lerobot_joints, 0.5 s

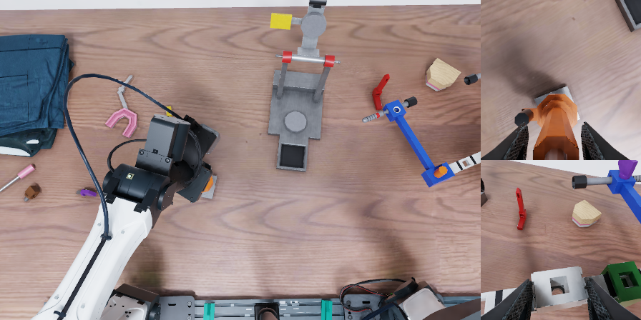R joints -55 70 49 -31 -52 -51, 272 -413 210, 87 13 -48, 20 -97 10, 36. L joints -19 70 50 -42 7 13, 273 140 142, 42 -25 -87, -54 -84 -1, 35. Camera 22 55 891, 33 0 -94, -1 -100 0
{"right_j1.pos": -55.5, "right_j2.pos": 70.0, "right_j3.pos": 49.2, "right_j4.pos": -31.3, "right_j5.pos": -52.3, "right_j6.pos": -51.5, "right_grip.pos": 40, "left_j1.pos": -19.4, "left_j2.pos": 69.7, "left_j3.pos": 50.3, "left_j4.pos": -42.2, "left_j5.pos": 6.8, "left_j6.pos": 12.9, "left_grip.pos": 39}

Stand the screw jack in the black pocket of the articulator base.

{"right_j1.pos": -55.5, "right_j2.pos": 70.0, "right_j3.pos": 49.2, "right_j4.pos": -31.3, "right_j5.pos": -52.3, "right_j6.pos": -51.5, "right_grip.pos": 0, "left_j1.pos": -19.7, "left_j2.pos": 69.5, "left_j3.pos": 50.5, "left_j4.pos": -42.1, "left_j5.pos": 6.4, "left_j6.pos": 11.5, "left_grip.pos": 29}
